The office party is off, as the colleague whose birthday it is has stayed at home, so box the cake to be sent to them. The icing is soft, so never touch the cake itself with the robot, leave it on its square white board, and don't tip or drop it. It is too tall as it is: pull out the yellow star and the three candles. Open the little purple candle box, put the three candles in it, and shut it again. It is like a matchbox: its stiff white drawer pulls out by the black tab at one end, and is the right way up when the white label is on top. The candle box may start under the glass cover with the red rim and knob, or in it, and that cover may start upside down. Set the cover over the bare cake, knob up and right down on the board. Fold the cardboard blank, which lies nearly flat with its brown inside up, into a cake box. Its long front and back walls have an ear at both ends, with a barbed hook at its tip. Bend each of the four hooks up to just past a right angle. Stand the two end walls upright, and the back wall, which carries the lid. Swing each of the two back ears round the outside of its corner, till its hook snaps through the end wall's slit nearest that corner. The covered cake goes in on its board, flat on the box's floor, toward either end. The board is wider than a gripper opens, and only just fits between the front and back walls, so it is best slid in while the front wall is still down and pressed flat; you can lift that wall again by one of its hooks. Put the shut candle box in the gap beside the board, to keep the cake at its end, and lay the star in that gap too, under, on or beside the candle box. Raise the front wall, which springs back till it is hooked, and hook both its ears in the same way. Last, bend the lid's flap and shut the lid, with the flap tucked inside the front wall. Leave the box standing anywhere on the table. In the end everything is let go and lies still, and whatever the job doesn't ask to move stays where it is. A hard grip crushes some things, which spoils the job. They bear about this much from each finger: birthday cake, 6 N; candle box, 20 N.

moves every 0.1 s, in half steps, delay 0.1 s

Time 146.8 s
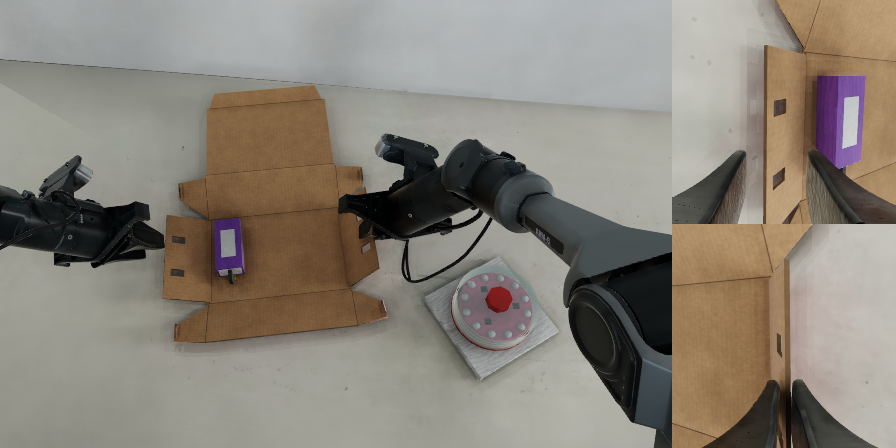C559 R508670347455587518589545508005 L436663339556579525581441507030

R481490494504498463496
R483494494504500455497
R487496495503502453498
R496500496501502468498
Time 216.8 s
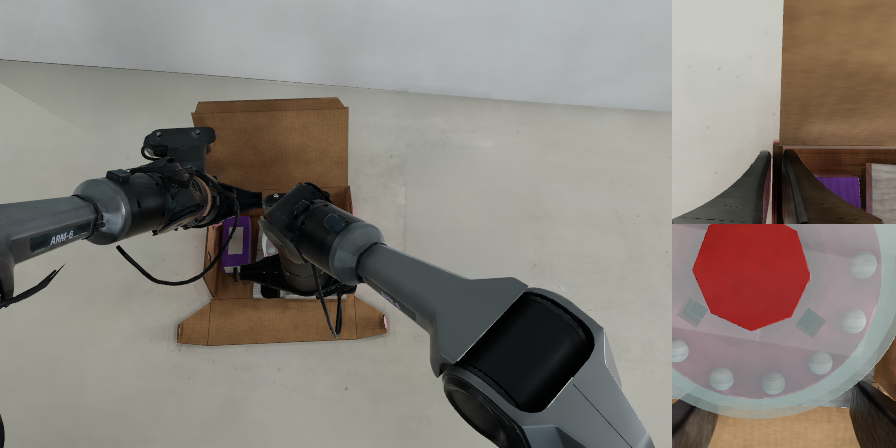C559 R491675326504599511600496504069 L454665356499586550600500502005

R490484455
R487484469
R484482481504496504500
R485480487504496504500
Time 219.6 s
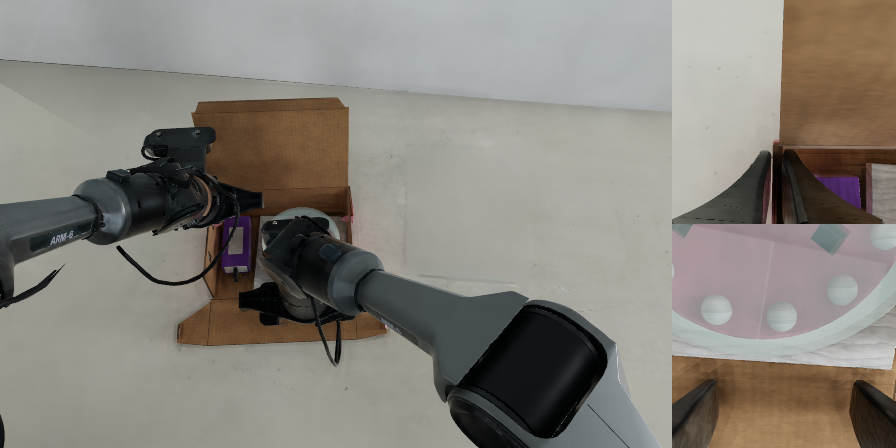C559 R490679320503599512600496505069 L454665356499586550600500502005

R499492526
R503492526502500500500
R505494526
R503494528
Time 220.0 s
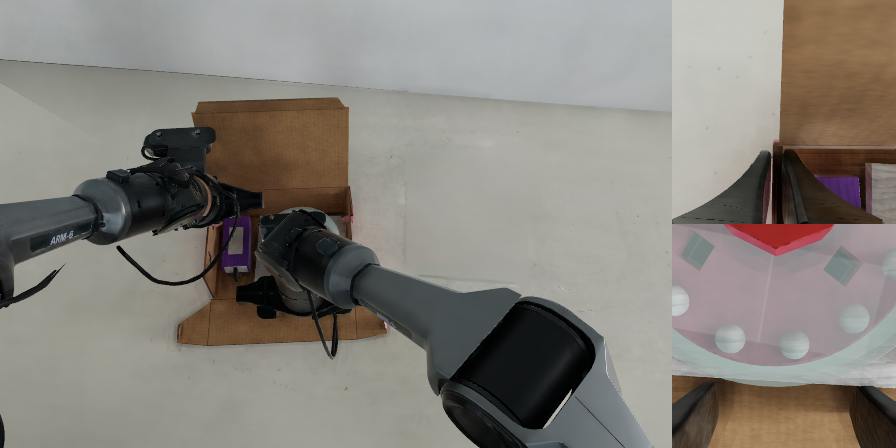C559 R489679322503599513600497506069 L454665356499586550600500502005

R503494532
R503494534
R503494528
R503494528
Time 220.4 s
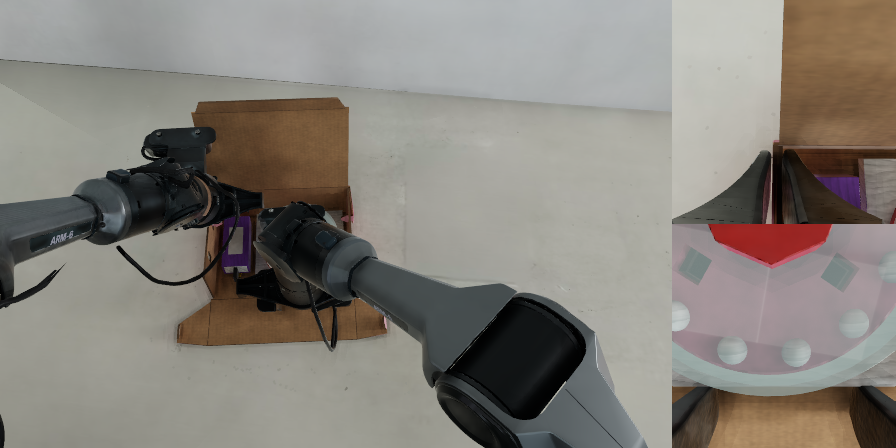C559 R489679325503599513600496506069 L454665356499586550600500502005

R503494528504502502500
R505496526
R504496522
R504496522
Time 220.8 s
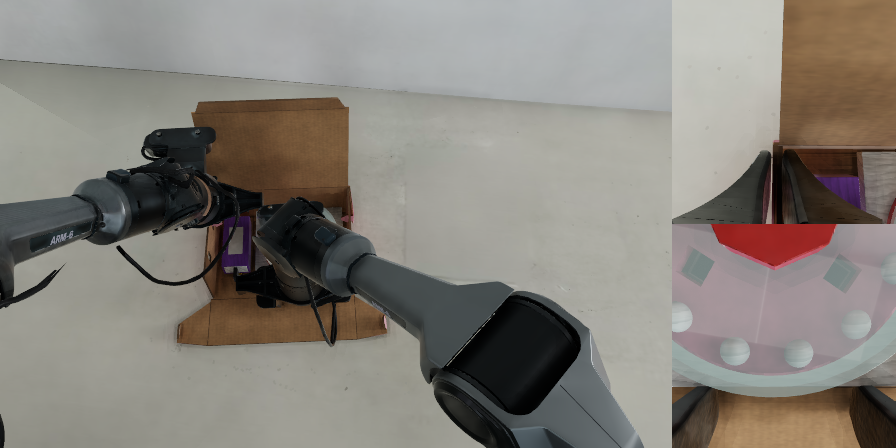C559 R489679326504599513600496506069 L454665356499586550600500502005

R504494522
R504496522
R504494522
R504496520
R504496520
R504496520
R505492508 L498500500500500500516
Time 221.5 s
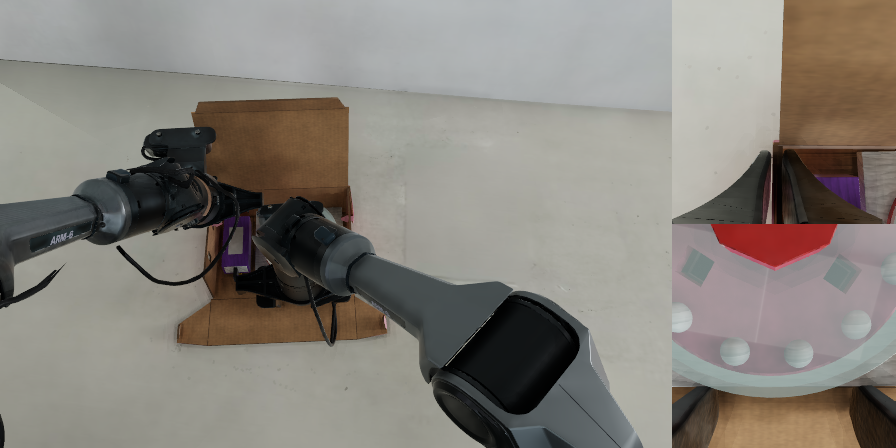C559 R489679326504599513600495506069 L454665356499586550600500502005

R506490495 L500500500500500500516
R505488485 L500498500500498500512
R505486473 L500492500502494496500
R507468467510492503488 L498490502502494496500
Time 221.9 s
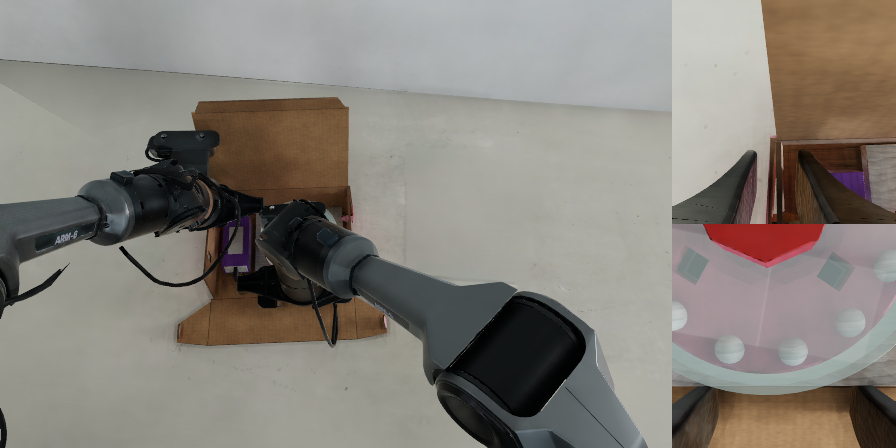C559 R490679326503599514600496505069 L454666355498587549600503499019

R502450464521480506488 L498492502502494496500
R502440462527472509493 L499466486
R500436462531470511500 L499442470
R504444463529472511486 L495434448498498502500
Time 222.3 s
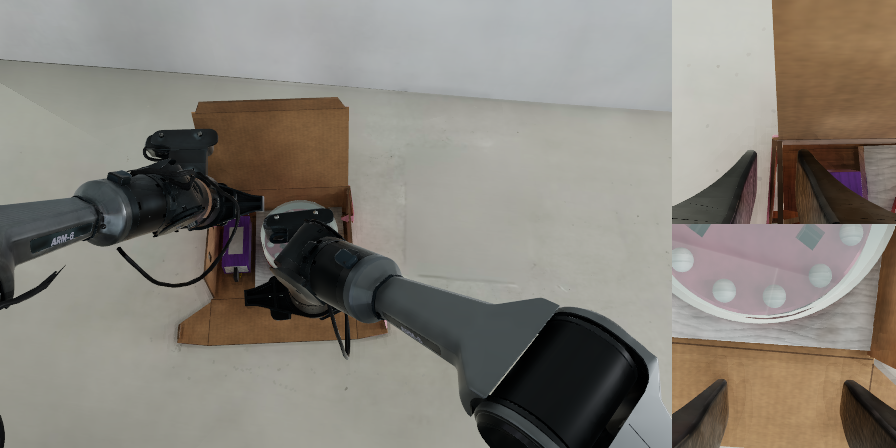C559 R492673322499597525599498514058 L454663355499586550600501500019

R506452463529474509486 L491440433493500507500
R505462467523478508492 L490458437489500507500
R502474476519454492500 L487474431489500507507
R496482484516428476500 L484486421487500509507
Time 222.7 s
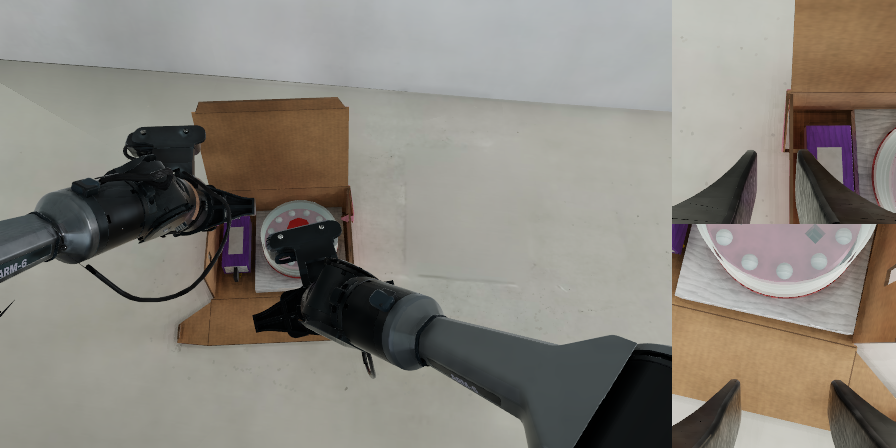C559 R494667319491592538596498528045 L453654345495588547600504502021

R495488488515418466500 L486492423489500507500
R497490488516410462500 L484500419489498507500
R497490488516408460500 L484506417489498507500
R497490488514412462500 L486510423491498507500
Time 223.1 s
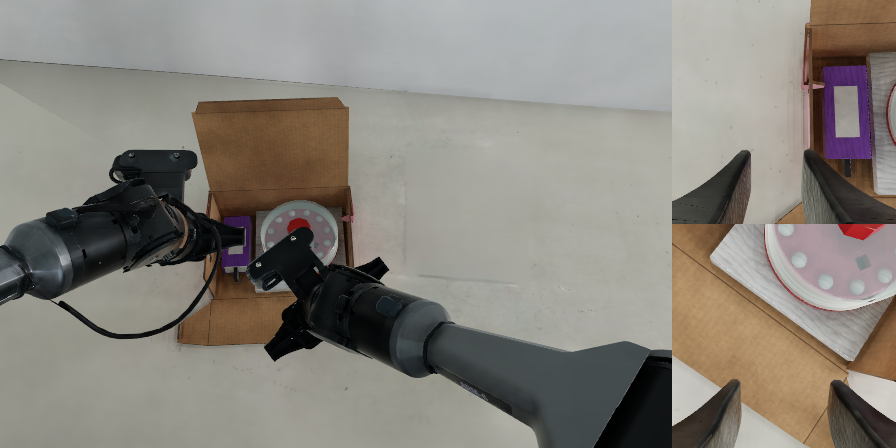C559 R494666319489591540574481565045 L450652333491590542600509501025

R497490488514410460500 L487522425491496507500
R497490488516406458500 L485532425489496507500
R497490488514414462500 L485534433491498507500
R502484480516438476500 L487542451491498509500
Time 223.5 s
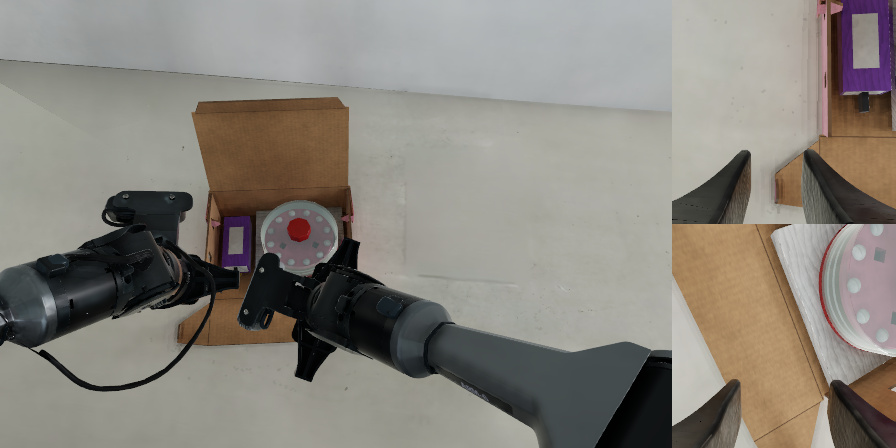C559 R493665319488590541527463589045 L448656320488592537599513501025

R506480475515462490500 L491546469493498507500
R507478473514478501500 L494546480495498507500
R503480474513486505500 L499544486494500505500
R502482476511490505500 L503538490
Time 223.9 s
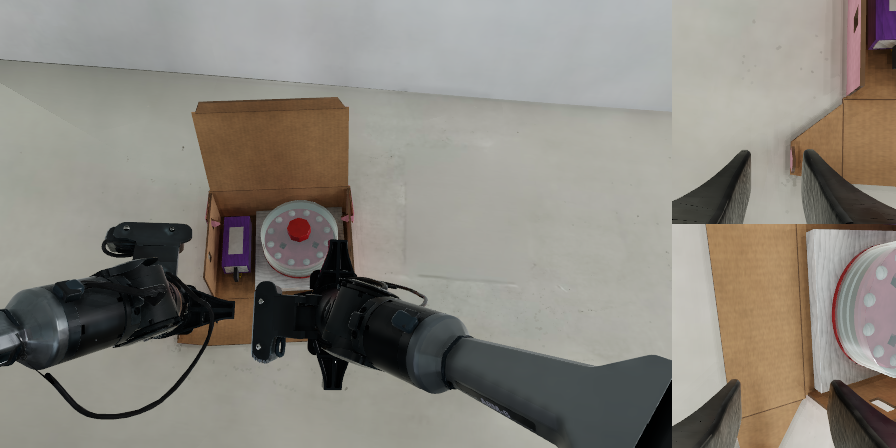C559 R495664318485588545504455589045 L446662314482593532598518503025

R500484480507492505500 L503528494
R500490480509492505500 L504518496
R502494480511490505500 L504510500
R504498478511490505500 L504506500
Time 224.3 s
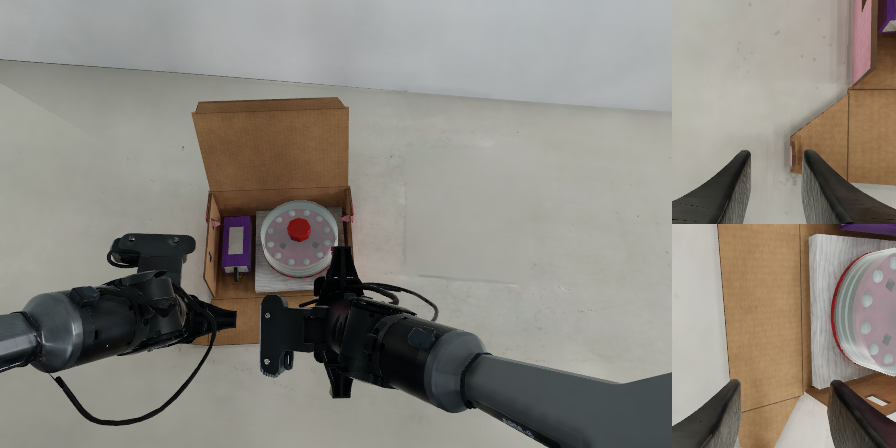C559 R496663316481586548500451587045 L446665313482593532598519502025

R504500478513488505500 L504506500
R504498478513488507500 L504506500
R502496480509490505500 L504504500
R498494484505494506500
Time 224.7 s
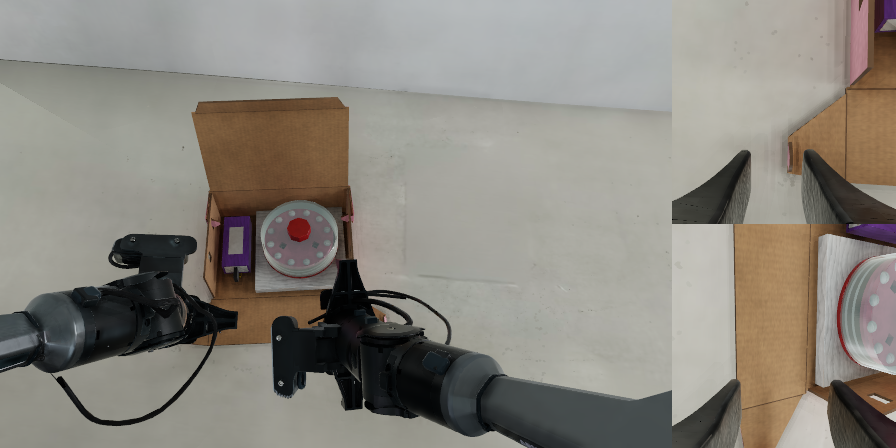C559 R497664314477582553496445584045 L446666313482593531598518502025

R497492488
R497492490
R499492490
R499492490
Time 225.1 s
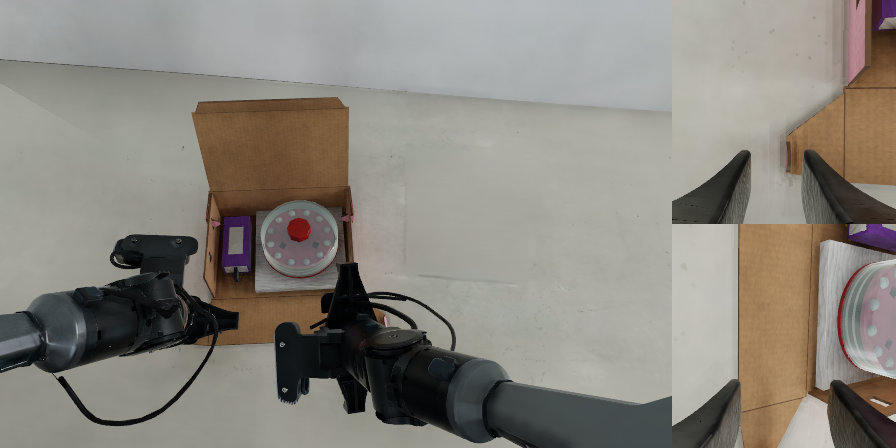C559 R497664314475581553495444583045 L446666313482593531598518502025

R499494492
R499496494
hold
hold
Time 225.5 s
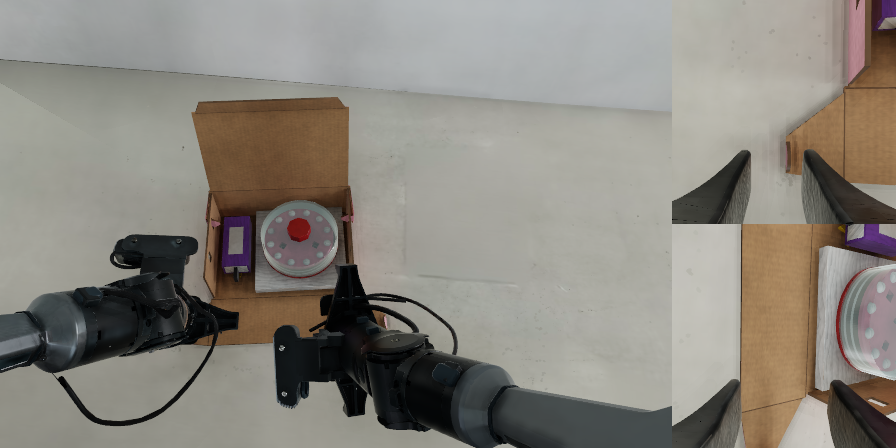C559 R496663313474580553495444582045 L446666313482593531598518502025

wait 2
L502516498
L506532495498500498500
L503542494
L504540496
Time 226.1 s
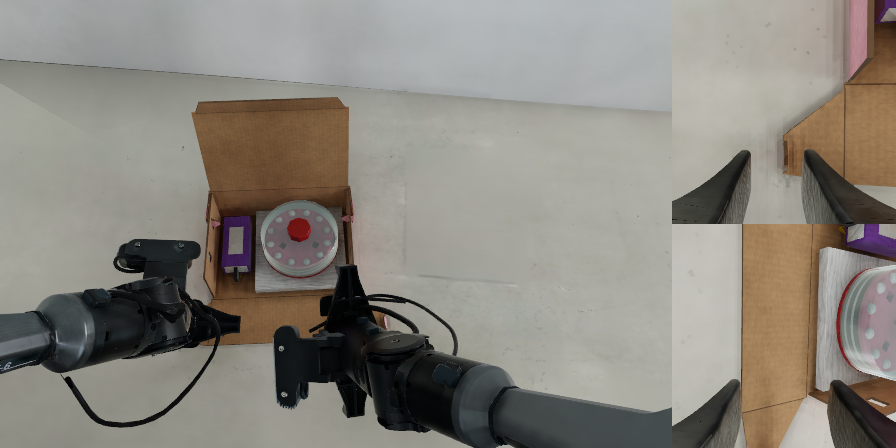C559 R496663312473580553495444583045 L447669312482593531598518502025

L500536498
L498532500
L496520500
L498510502
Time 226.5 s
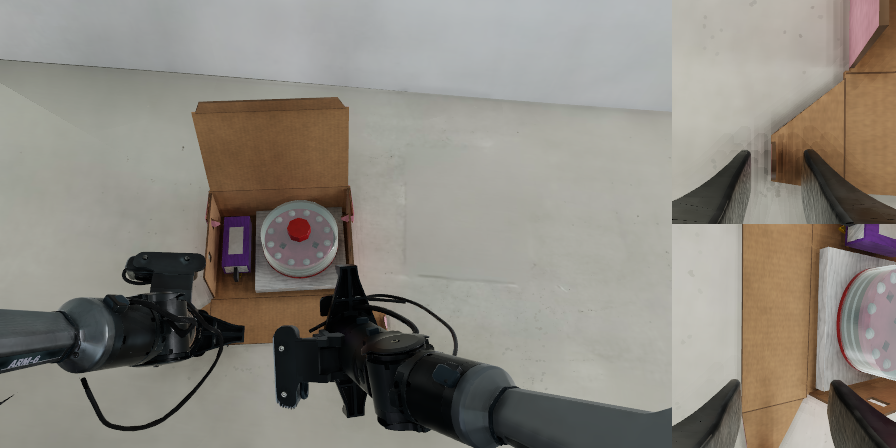C559 R496663312473580553495444583045 L447675312483594531599517501025

hold
hold
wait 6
L500500500500500500495
L500500500500500500495
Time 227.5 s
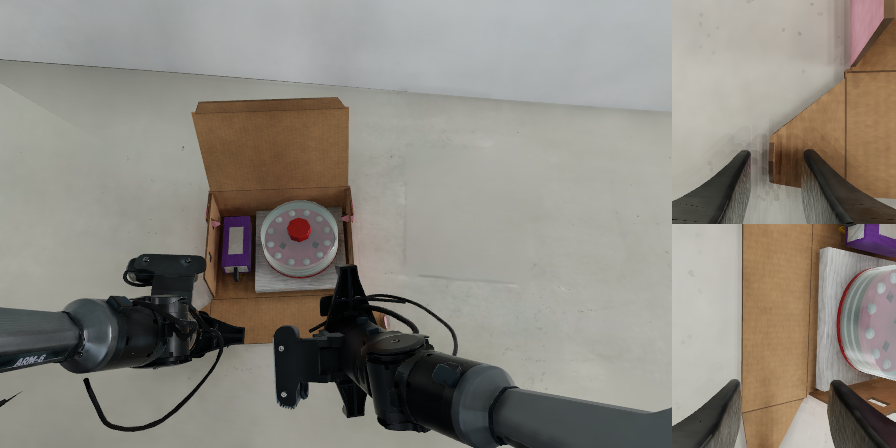C559 R496663312473580553495444583045 L447676312484594531599517501025

hold
hold
hold
hold
L498500500500500500479
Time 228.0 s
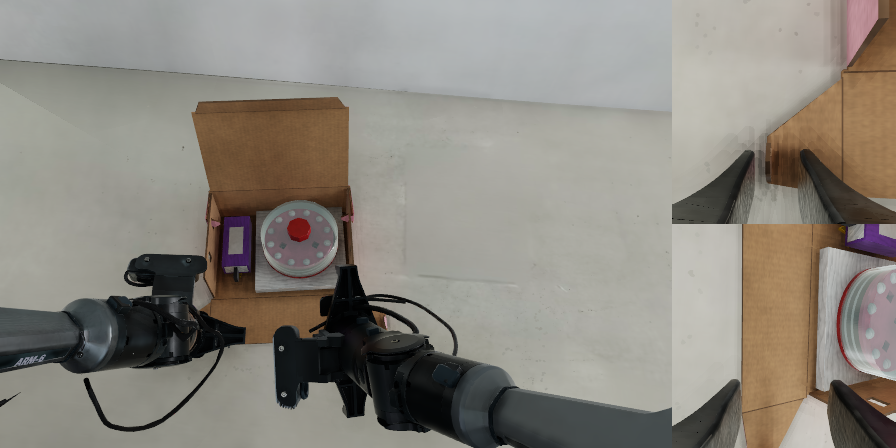C559 R496663312473580553495444583045 L447676312484594531599516500022

L498500500500500500479
L498500500500500500492
hold
hold
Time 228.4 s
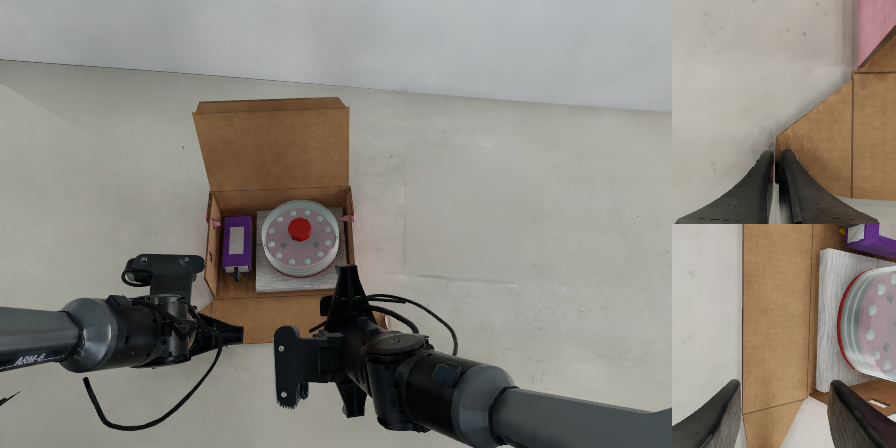C559 R496663312473580553495444583045 L446676312483594531598517502002

hold
L502492500488502499499
L502486502474500499499
L504482504462502498499
L504478504458502498499
L504478504455502496499
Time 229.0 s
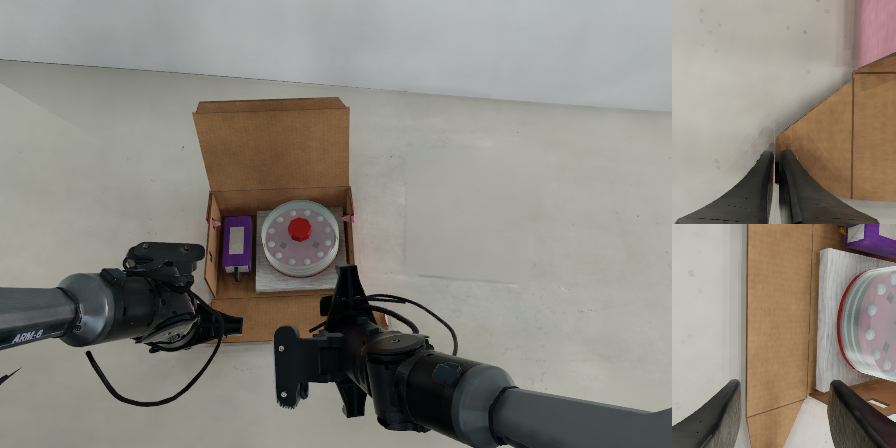C559 R496663312473580553495444583045 L446674313484597517599517500002

L505480506455502496499
L505480508455502496499
L505480508455502496499
L505486506470500497499
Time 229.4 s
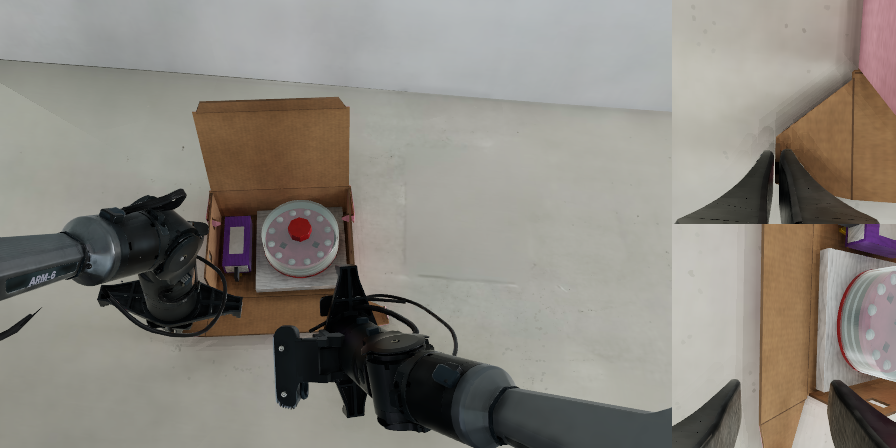C559 R496663312473580553495444583045 L446672314484599493599515496002

L504490504484500498499
L504494502
L504496502
L504496502
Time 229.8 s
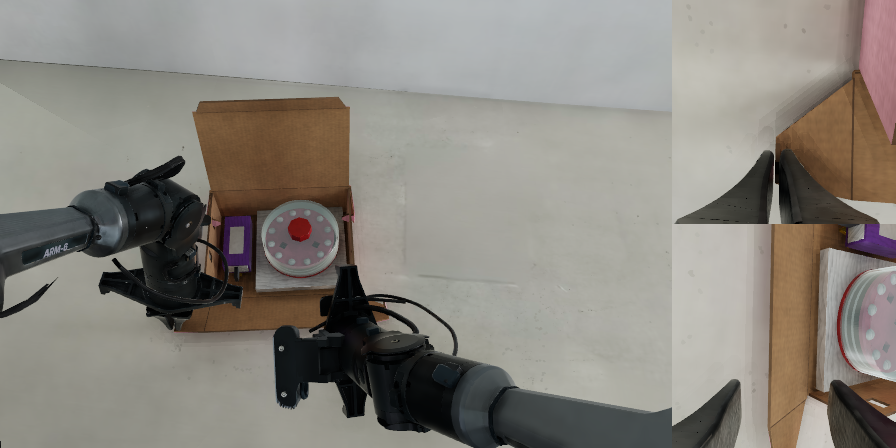C559 R496663312473580553495444583045 L446671315485598484599515494002

L504496502
L504496502
L504496502
L504498502
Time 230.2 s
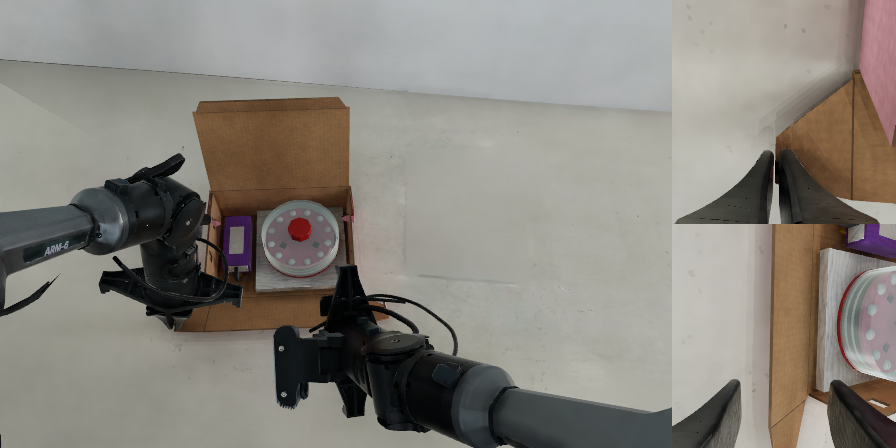C559 R496663312473580553495444583045 L446670315485597483599514494002

L504498502
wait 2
R499518514
R498530524500502500500
R499540528
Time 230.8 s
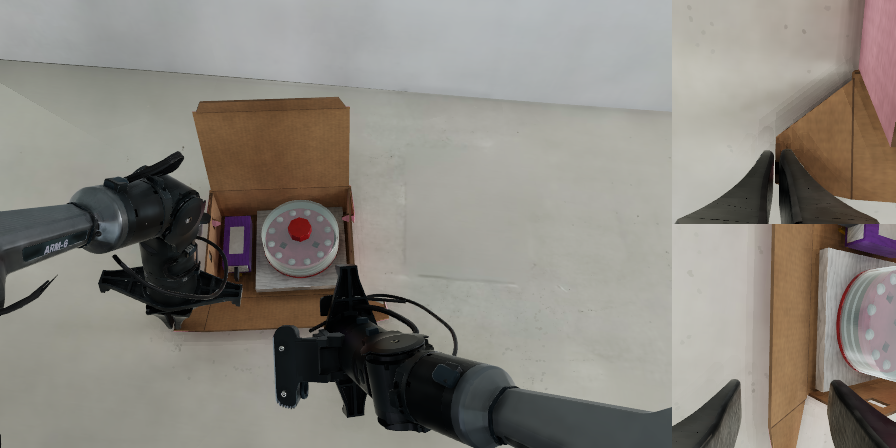C559 R496663313474580553495444583045 L446670315485597483599514494002

R496532522
R492524523500502502500
R490520523
R492522523
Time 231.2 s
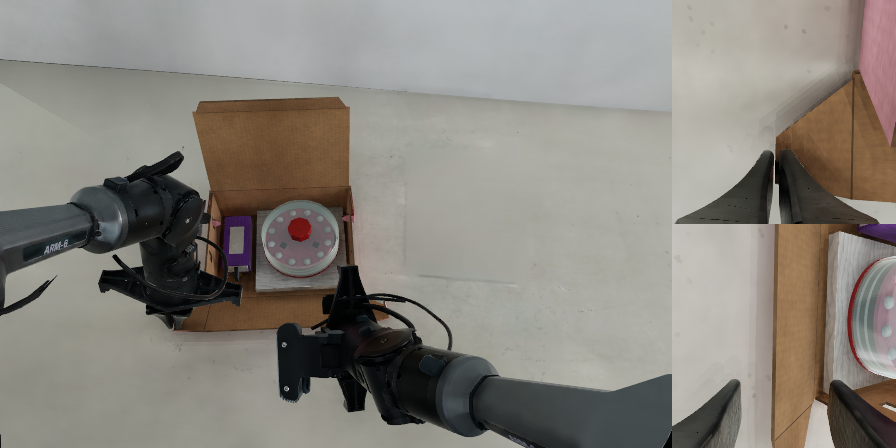C559 R497668315475581554496444583045 L446670315485597483599514494002

R492520521
R494520519500502502500
R492518519
R494518519
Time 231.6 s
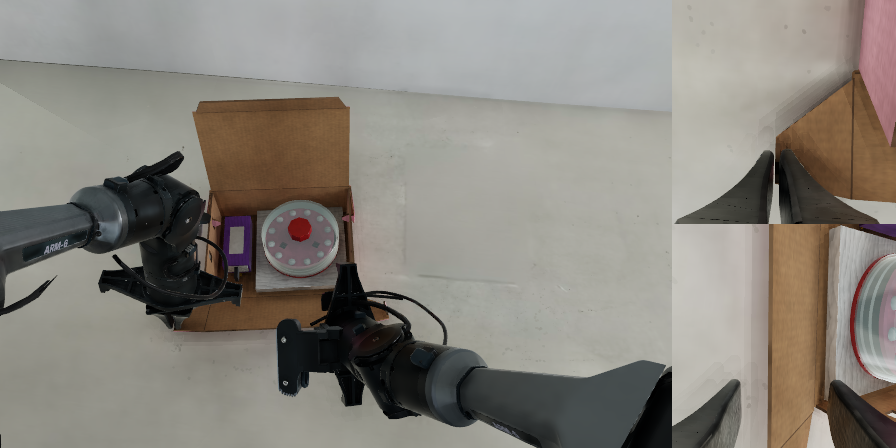C559 R497671318476580554497443582045 L446670315485597483599514494002

R494516517
R495512513
R495508511
R495506509
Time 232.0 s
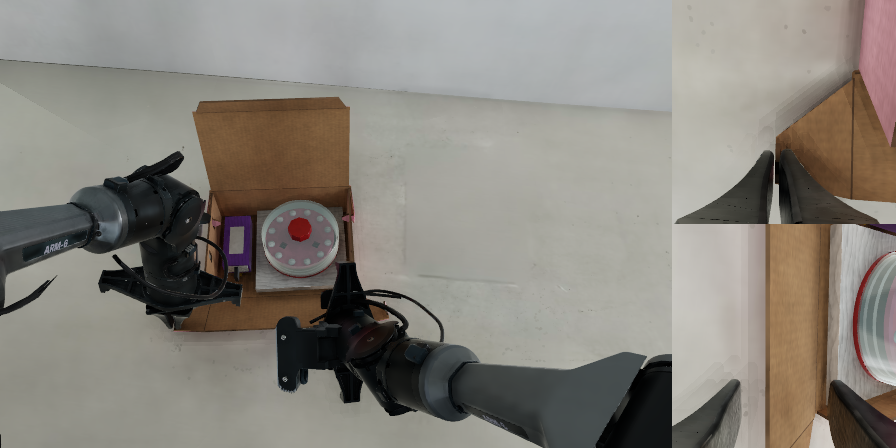C559 R496673319476580555497443582045 L446670315485597483599514494002

R497504508
R497504506
R497506506
R497504506
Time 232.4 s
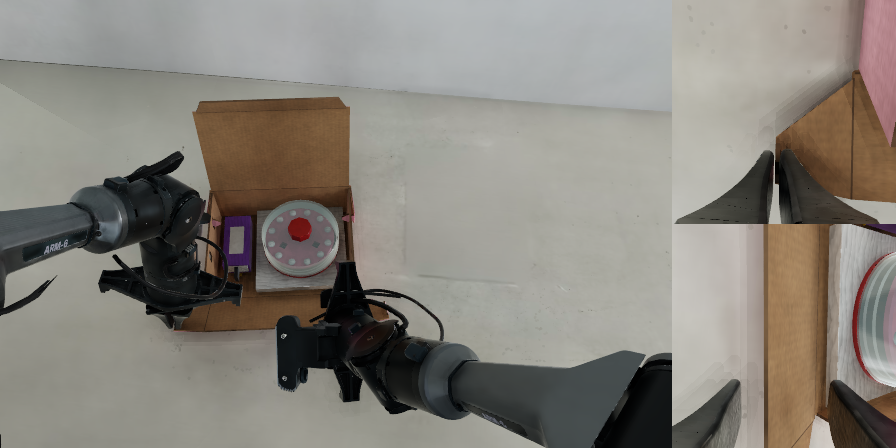C559 R496673319475580554497443582045 L446670315485597483599514494002

R498502504
R498500502
hold
hold
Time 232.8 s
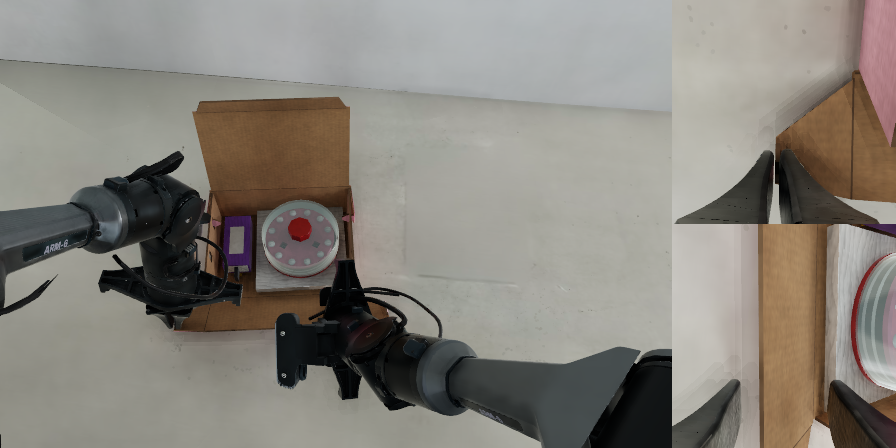C559 R496673320475580554497444582044 L446670315485597483599514494002

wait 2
R501496506 L500500500500500500521
R499492512 L500500500500500500521
R501492510 L498500498500500500514
R501496506 L495502494
L495502494
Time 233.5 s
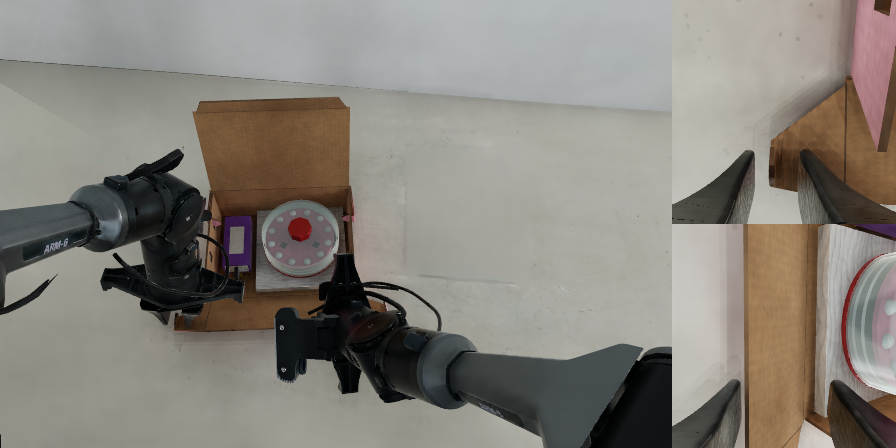C559 R496672321475580554497443582044 L447670316486598484599513495022

L495502494
L500476498
L502450502
L504440502506488499514
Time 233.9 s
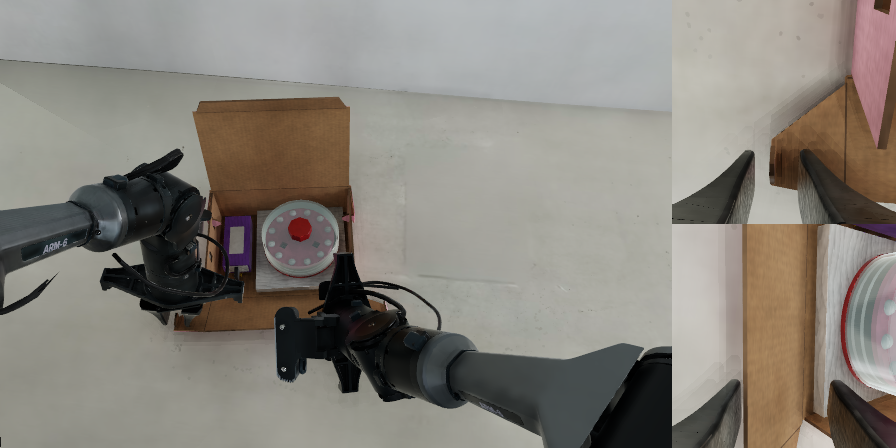C559 R496672322475580554497443582044 L447669316486598484599513495022

L504442502512474495514
R500496504500502500490 L502450502516462494508
R501490506500500500490 L502452502515456492500
R501486510500500498484 L500456502513454493514
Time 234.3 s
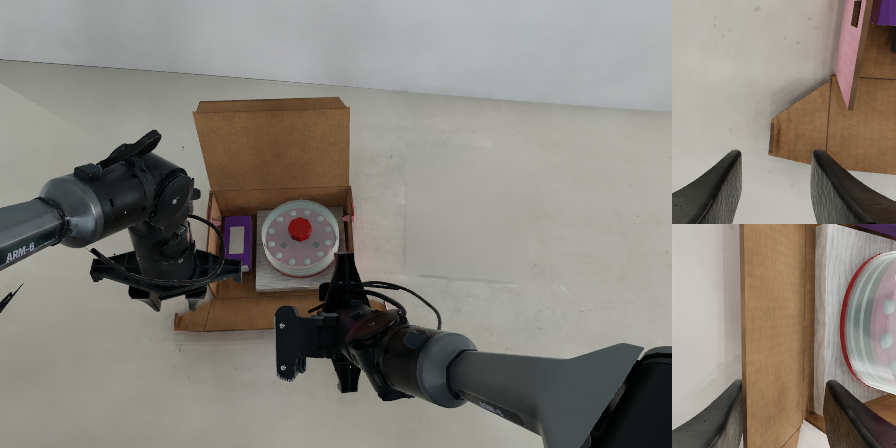C559 R496672322475581554497444583038 L449660317490599490599510507035

R501482514500500500488 L498458502513454493514
R501484514502502500470 L499462508514452495521
R501486510502502502475 L501464514514452495514
R503486510502502502489 L506472523515452492507
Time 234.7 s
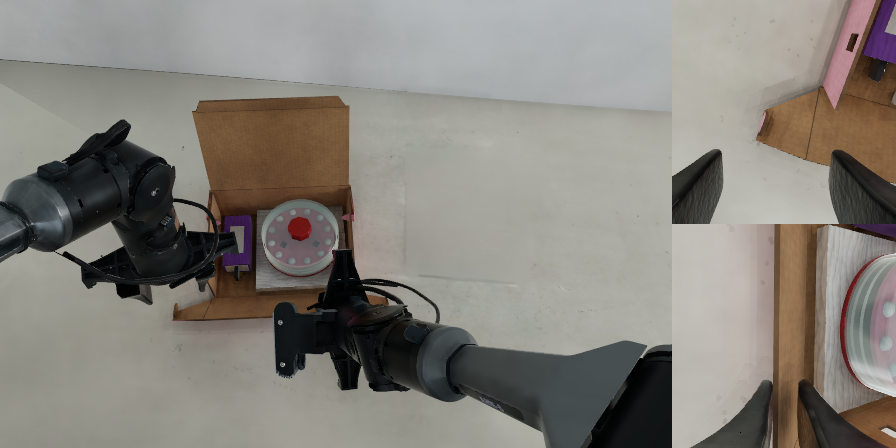C559 R495671323475581553496444583007 L450653319496600498595504530058

R506502497 L509476533517454492500
R506502495 L512490541519454492500
R504502496 L514500545521454492500
R504502496 L512514541521454492500
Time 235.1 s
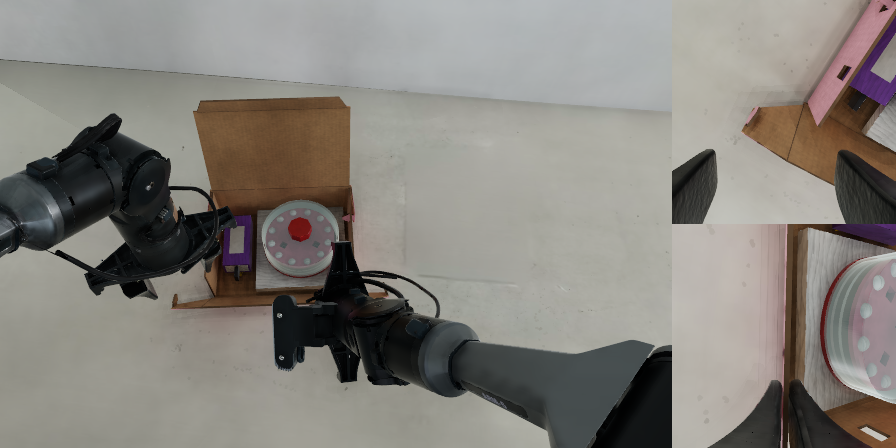C559 R495670324475580554496443582002 L452651322499600505585498553061

R504502496 L507526535521456492500
R504500498492502499498 L504526520514470495500
R504496502486502499498 L499520508506484499500
R503496506480502500498 L498510502500494502500
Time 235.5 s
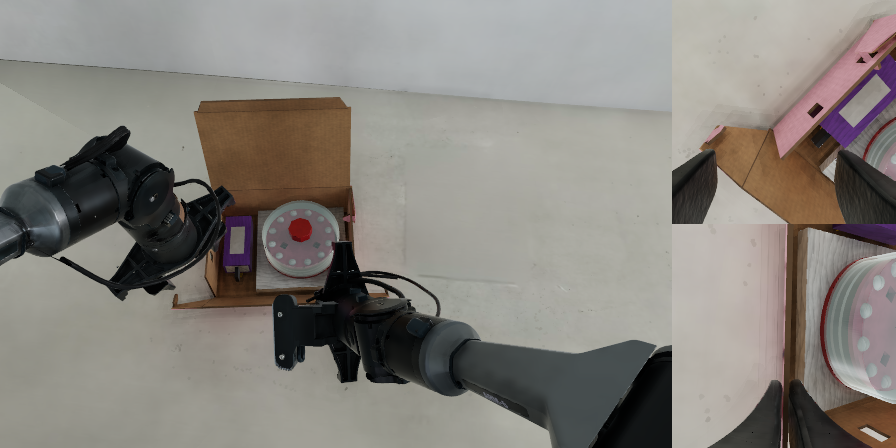C559 R495670324475581553496445583002 L453653328502599516571488570061

R503496506478502500498 L496508500
R501494510470502499498 L496506498
R499494514462502500498 L496506498
R498494516456502500498 L498504500
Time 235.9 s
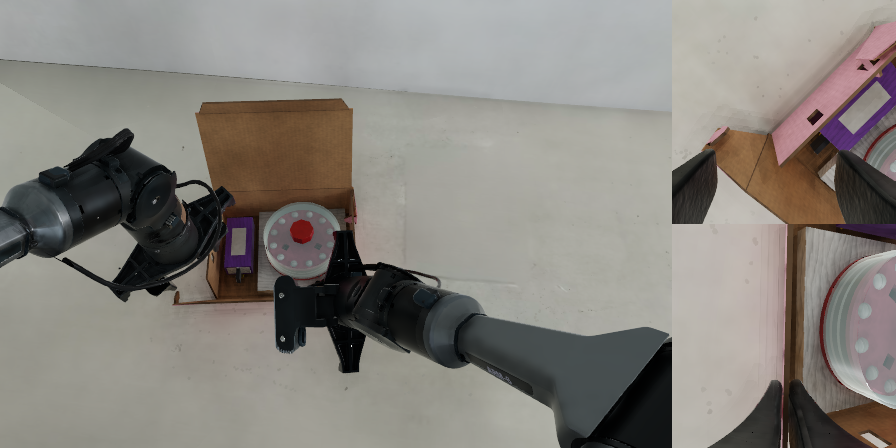C559 R496669324476588541496457590002 L453654328501599516570488570061

R500496516454500500498 L498504500
R499498510468502501498
R499498510470502501498
R499500512468502499498
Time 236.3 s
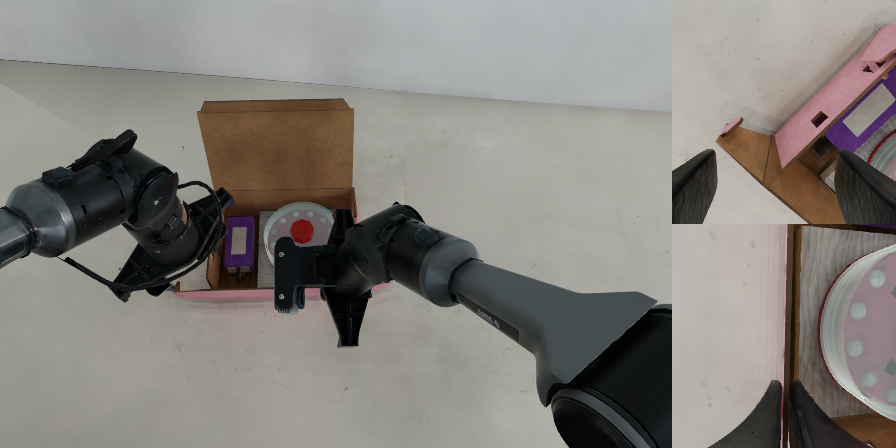C559 R496669326476595522496477597002 L453654328500599516570489570061

R499500512470502499498
R499500512468502501498
R499500514466502501498
R501502512470502501498
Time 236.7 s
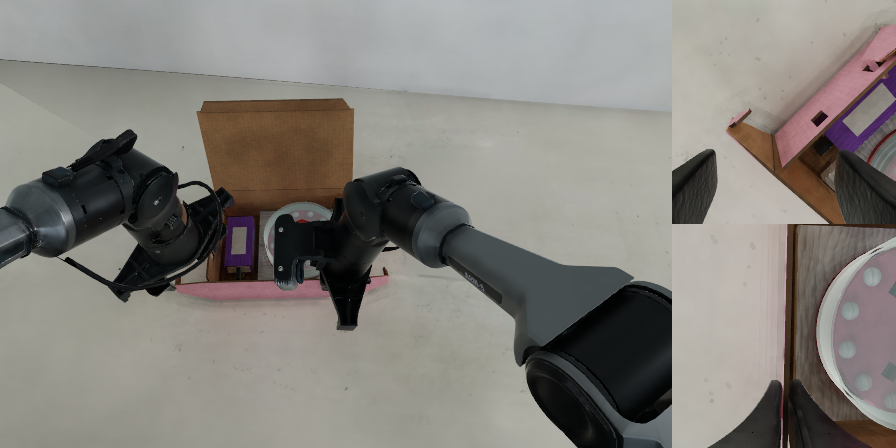C559 R496669328477597506496493600002 L453654328500599516570489570061

R501502506482502500498
R500502502492502501498
R500506502
R500508504
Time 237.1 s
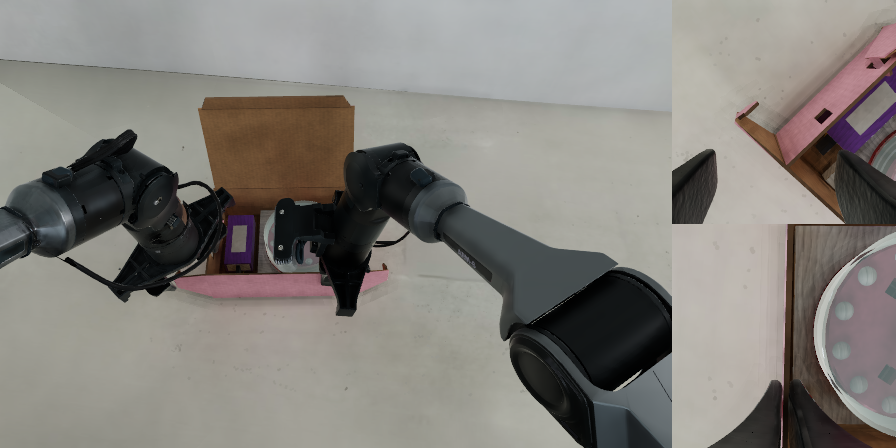C559 R495668329476597498497502600002 L453654328500599516570489570061

R500508504
R500508504
R502508502
R502508500
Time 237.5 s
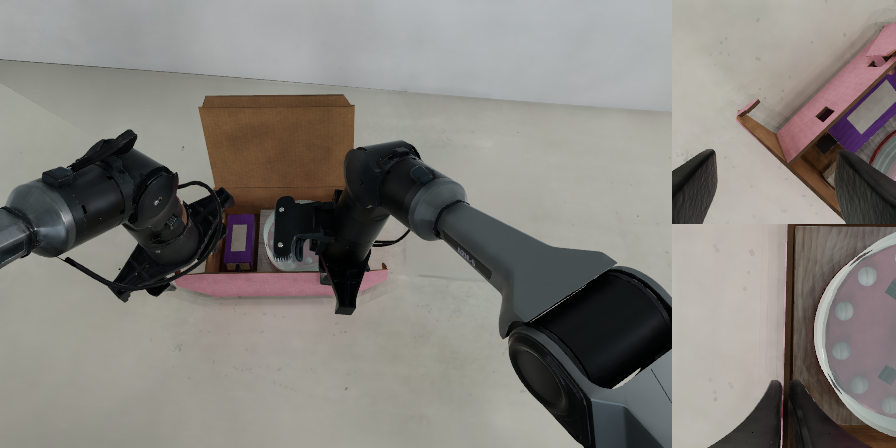C559 R495668329476597497498503600002 L453654328500599515570489570061

R502508500
R502508500
R502508500 L508518499
R502508500 L518536498
R502508500 L516550498
R502506500 L508552499
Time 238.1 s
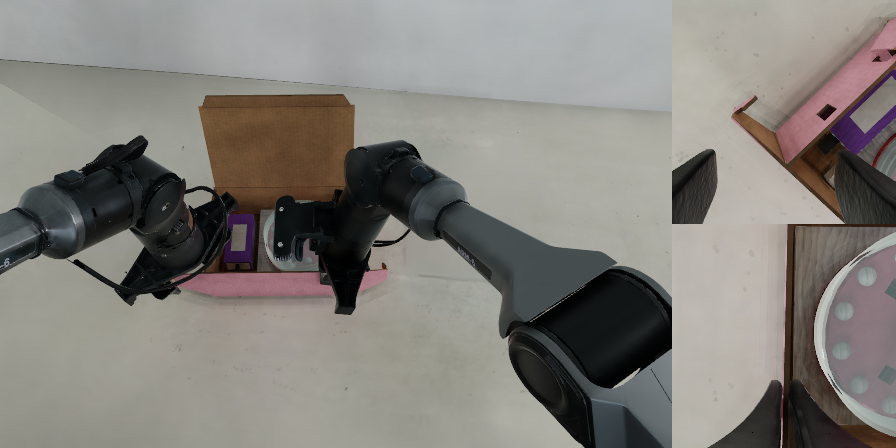C559 R495668329476597497498503600002 L455658327500599515570489571061

R502508500 L502544502
R502508500 L502526502
R502508500 L502510502
R502506500
